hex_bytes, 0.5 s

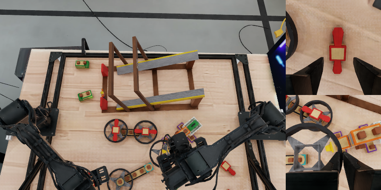R 127 878 160, -20 88 44, 92 1 40, 5. L -207 977 48, 0 100 0, -93 0 -36, 45. Camera 1029, 1 92 40, 100 -1 0

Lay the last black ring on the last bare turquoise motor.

6A86449A481A8137BBFFF8008008008008008006C8
